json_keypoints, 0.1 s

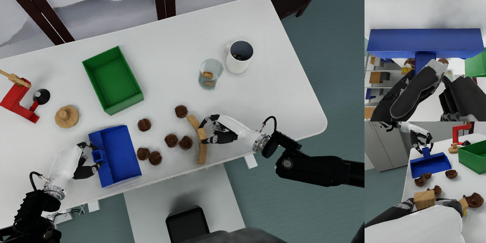R 332 -114 86, 0 94 -34, 98 -7 -20, 37, tips -18 136 187, -13 184 188, -25 143 149, -46 147 143, -68 151 138. L 353 201 70, 6 -76 -64, 100 7 1, 34, tips 44 115 189, 44 186 194, 49 130 148, 69 135 140, 89 138 129. Camera 191 -17 810, 26 -7 -96, -26 -96 0
{"right": {"points": [331.9, -227.1, 126.4, 303.7, -112.2, 91.7, 359.5, -116.0, 80.5], "thumb": [-18.1, 135.5, 186.8], "index": [-13.2, 184.2, 188.5], "middle": [-24.9, 142.5, 149.0], "ring": [-46.3, 147.4, 143.3], "little": [-67.7, 150.8, 138.2]}, "left": {"points": [345.8, 292.6, 147.2, 379.7, 202.8, 70.3, 326.3, 198.9, 70.0], "thumb": [44.2, 115.0, 189.3], "index": [44.1, 186.5, 193.5], "middle": [49.3, 130.4, 148.4], "ring": [69.3, 134.6, 140.2], "little": [89.3, 137.9, 129.4]}}

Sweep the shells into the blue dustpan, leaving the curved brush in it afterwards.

{"right": {"points": [341.3, -194.8, 124.9, 324.1, -80.6, 88.5, 356.5, -82.7, 81.8], "thumb": [-18.1, 135.4, 186.8]}, "left": {"points": [345.8, 292.5, 147.2, 369.0, 201.9, 70.3, 336.8, 199.5, 70.1], "thumb": [44.1, 114.8, 189.3], "index": [44.3, 185.8, 193.7]}}
